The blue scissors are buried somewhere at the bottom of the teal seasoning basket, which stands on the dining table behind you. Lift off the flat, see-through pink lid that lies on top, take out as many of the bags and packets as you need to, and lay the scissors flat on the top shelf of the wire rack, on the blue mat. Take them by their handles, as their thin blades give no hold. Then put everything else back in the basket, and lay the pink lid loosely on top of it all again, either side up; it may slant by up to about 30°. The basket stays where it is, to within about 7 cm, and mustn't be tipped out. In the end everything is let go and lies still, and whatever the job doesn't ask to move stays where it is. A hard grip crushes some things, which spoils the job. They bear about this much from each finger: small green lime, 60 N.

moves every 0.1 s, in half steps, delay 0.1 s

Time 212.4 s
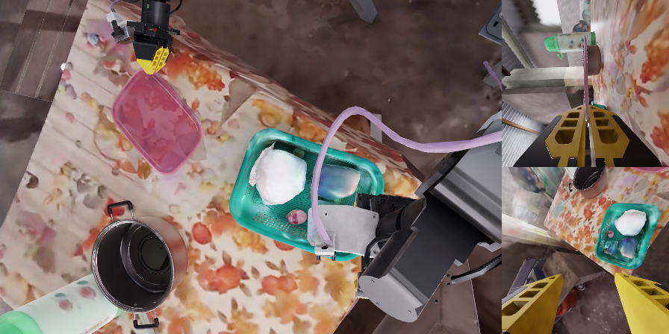C612 R488648204446572455488546588069 L372699268486505401500600505002

L611486414503462497498
L616498420503462500498
L623506430503462503498
L628508436501460504498
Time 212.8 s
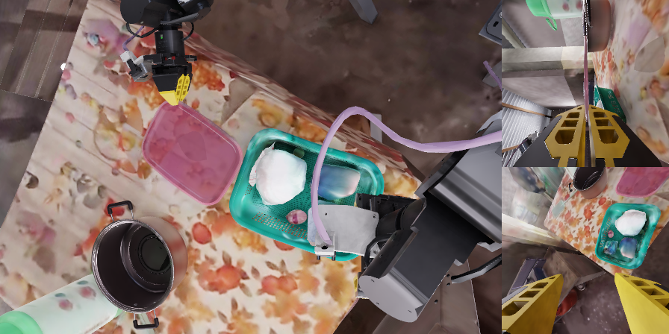C612 R488648204446572455488546588069 L392697251510506401500600506002

L633508445501458507498
L634506452500458508498
L638508462498458510498
L641510468497458508498
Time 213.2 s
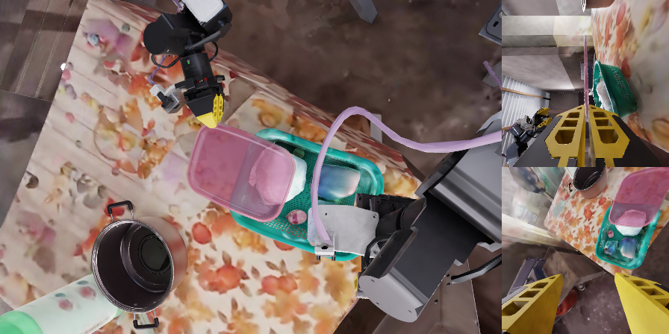C612 R488648204446572455488546588069 L411699242530507405496600506002

L629508479497462508498
L614506486495466510498
L581504495495476507498
L558502499495482507498
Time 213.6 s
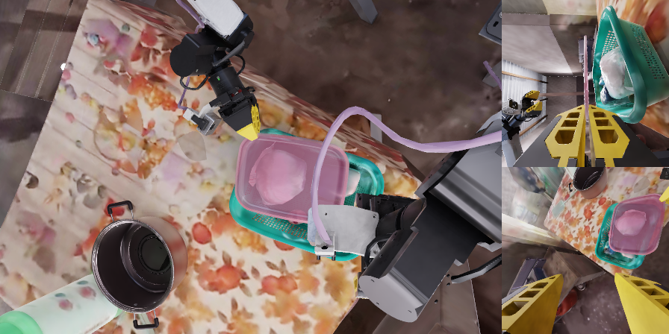C612 R488648204446572455488546588069 L432700238548508413493600505002

L531500502496490504498
L517500504497494503498
L510500505
L510502505
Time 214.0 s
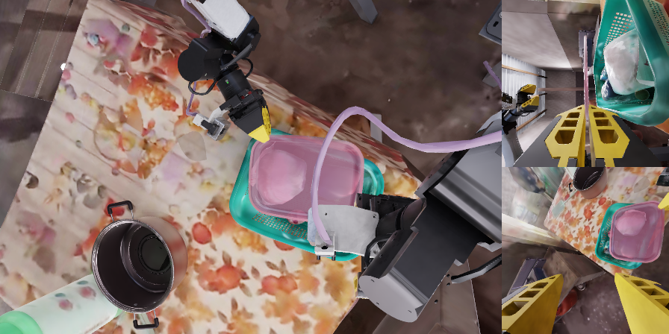C612 R488648204446572455488546588069 L436700237552507415491600503002

L510502505
L510502505
L508502503
L505500503
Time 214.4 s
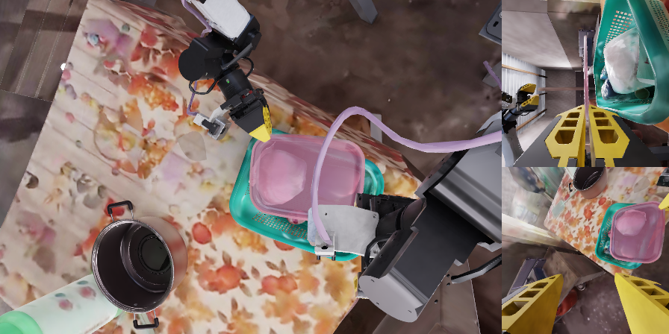C612 R488648204446572455488546588069 L436700238553507415491600503002

hold
hold
hold
hold
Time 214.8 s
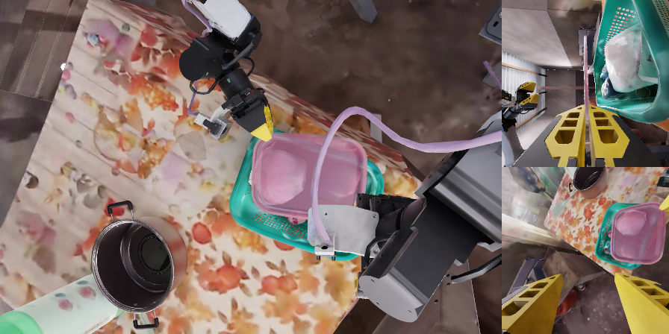C612 R488648204446572455488546588069 L437700238554507416491600502002

hold
L499504499500500503498
L500510500
L501520499501498504498
L501530499503498506498
L501540499503498506498
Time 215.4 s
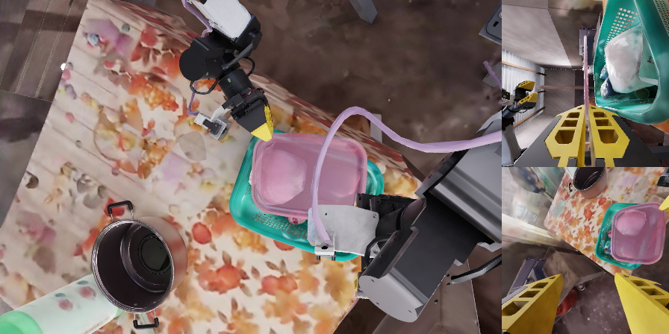C612 R488648204446572455488546588069 L437701238554507416488599501002

L502544496504498504498
L500540497504498504498
L499530496
L499518496
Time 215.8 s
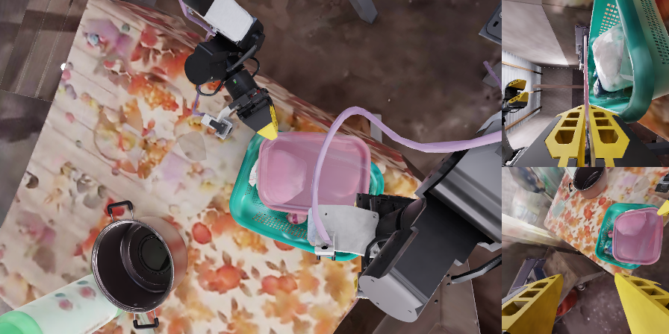C612 R488648204446572455488546588069 L438707238554510417485599502002

L497514494
L497508494
L497506494
L496506496
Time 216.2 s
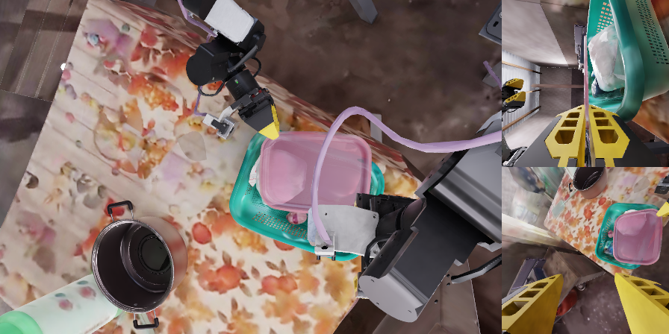C612 R488648204446572455488546588069 L438708239555510417485599502002

L497506494
L496506496
L496506496
L496504496
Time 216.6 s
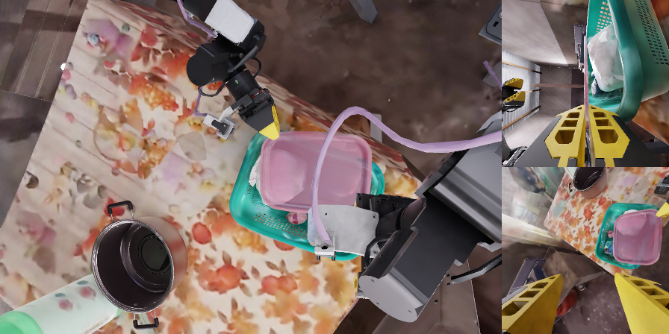C612 R488648204446572455488546588069 L438709238555510417485599502002

L496504496
L497504497
L496504498
L497504500
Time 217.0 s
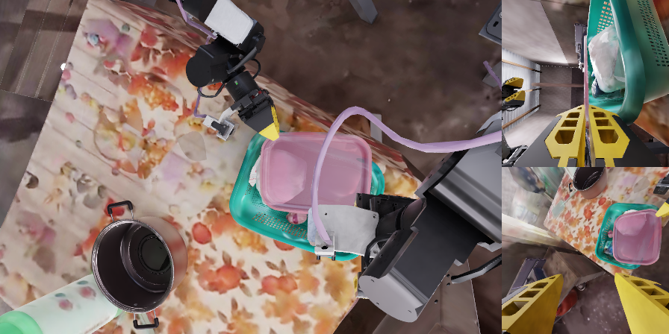C612 R488648204446572455488546588069 L438709238556510417485599501002

L499504499
L499504499
L499504499
L499504499
L499504499
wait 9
L499500501
L499496501
L499494501501500501514
L500492500501500501506
L498492504503500500506
L497498508504502496500
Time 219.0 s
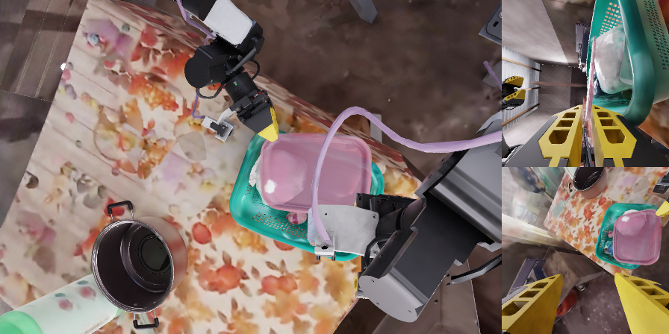C612 R488648204446572455488546588069 L438708238556510418483599500008

L492494515
L489498521
L487500530
L479500540
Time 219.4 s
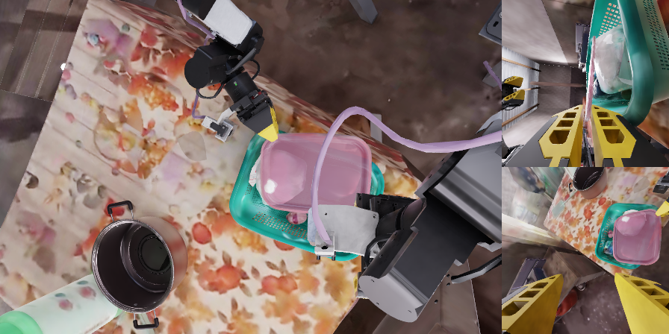C612 R488648204446572455488546588069 L438708238556510418482598500009

L475502550504500496500
L476500554506498495500
L478484544502498496500
L481460533494498500500
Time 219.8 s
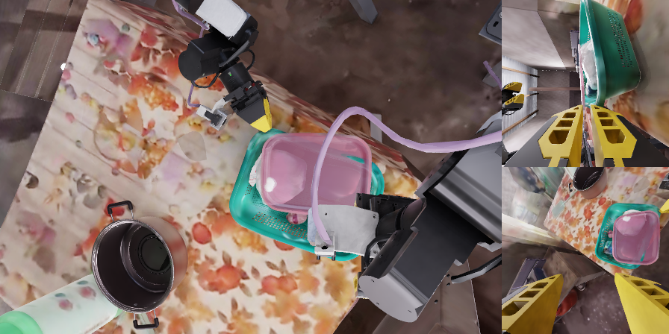C612 R488648204446572455488546588069 L431713243550515415485599508010

L469422531490502501500
L456398534489508502500
L458394535489508502500
L471406531490506504500
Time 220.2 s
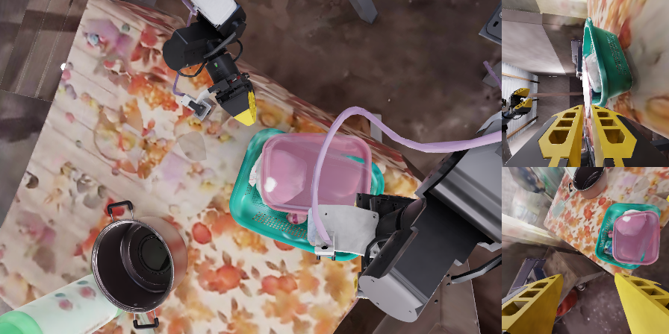C612 R488648204446572455488546588069 L424705246544514411484598508010

L493440522494498500500
L502462517496494498500
L505470512493494498500
L504466510490494501500
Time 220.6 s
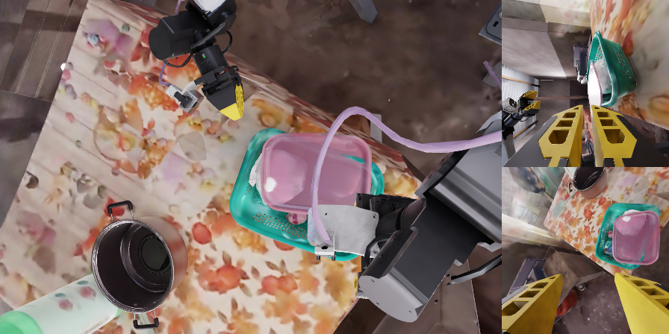C612 R488648204446572455488546588069 L421700248541515410485598510010

L504464510489494502500
L504464510489494502500
L505464509490492504500
L508470506490492504500
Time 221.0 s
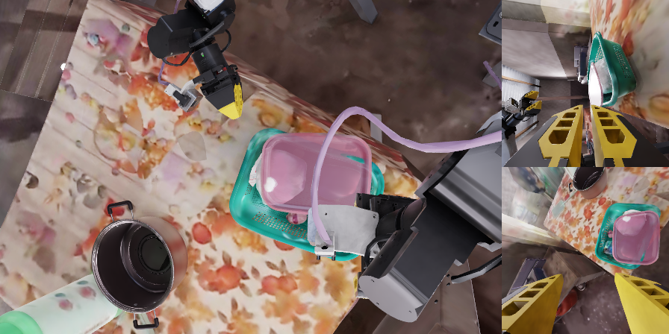C612 R488648204446572455488546588069 L421697249541513410485599508010

L507484505494494503500
L504496502
hold
hold
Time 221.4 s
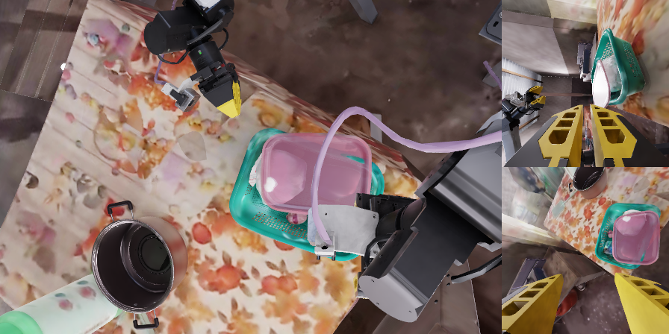C612 R488648204446572455488546588069 L422695249544511411484599504010

hold
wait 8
L499502499500502500540
L499502499501502499540
L499502499500502500539
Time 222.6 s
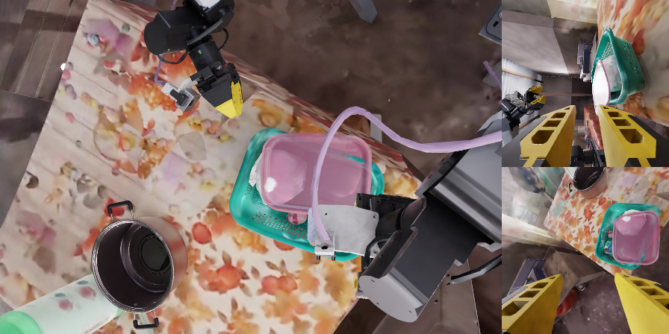C612 R488648204446572455488546588069 L422695249544511411484599504049

L499502499500502500520
L500502500500500500510
hold
hold
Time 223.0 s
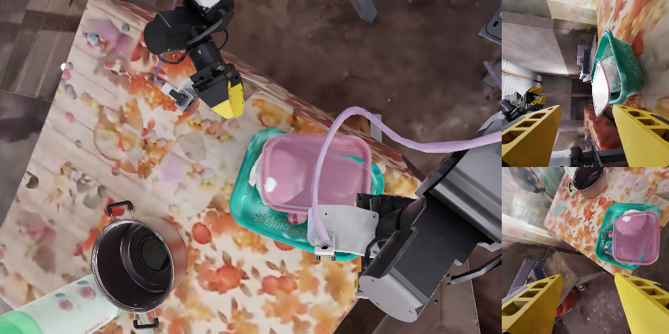C612 R488648204446572455488546588069 L422695249543511410484599504068

hold
hold
hold
hold
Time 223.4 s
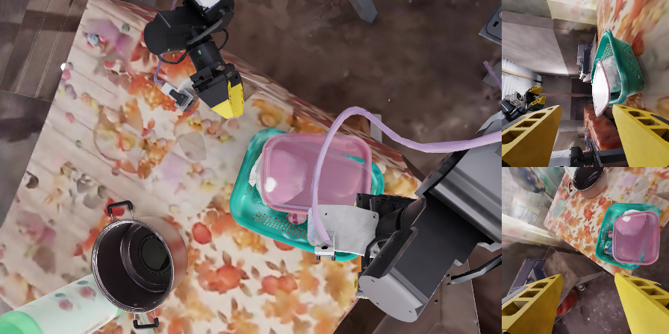C612 R488648204446572455488546588069 L422695249543511410484599504068

hold
hold
hold
hold
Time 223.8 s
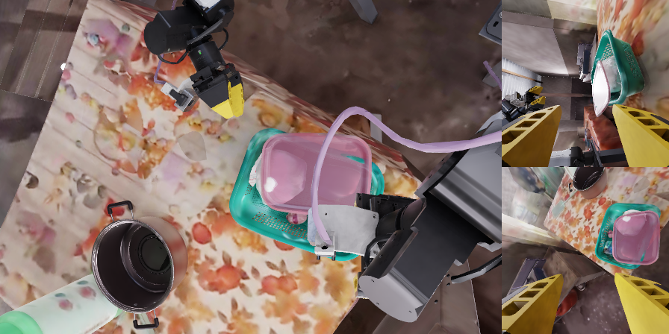C612 R488648204446572455488546588069 L422695249543511410484599504068

hold
hold
hold
hold
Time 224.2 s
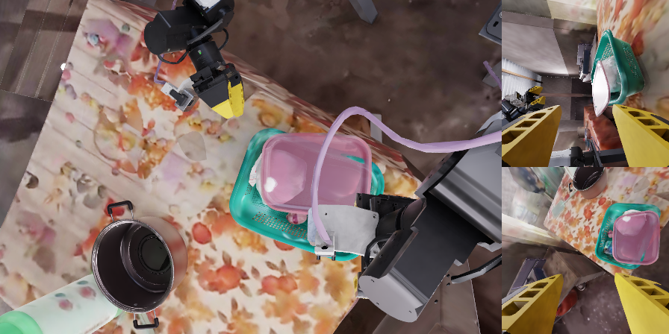C612 R488648204446572455488546588069 L422695249543511410484599504068

done
